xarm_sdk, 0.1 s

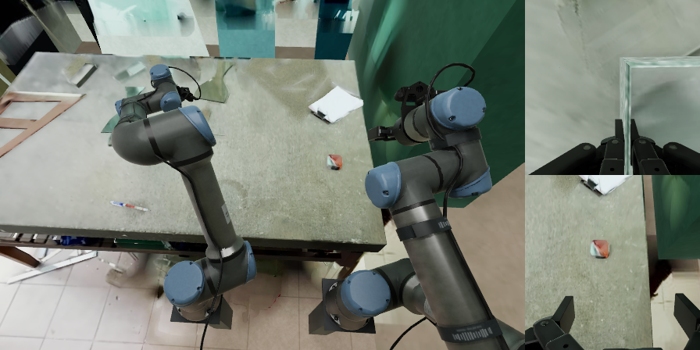R 371 -306 419, 49 0 -87, 2 -100 1, 87. L 710 448 45, -1 -1 -100, -59 -81 2, 5. Camera -164 16 1050, 53 3 -84, 5 -100 -1
right.set_servo_cartesian([371.2, -306.2, 419.4, 179.4, -29.7, 1.2])
right.set_gripper_position(847)
left.set_servo_cartesian([710.1, 447.7, 44.6, 179.0, 0.0, -36.2])
left.set_gripper_position(53)

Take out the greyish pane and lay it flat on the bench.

right.set_servo_cartesian([387.3, -281.8, 415.7, 173.8, -35.3, 9.9])
right.set_gripper_position(801)
left.set_servo_cartesian([711.1, 446.0, 73.9, 176.0, 0.2, -34.7])
left.set_gripper_position(0)
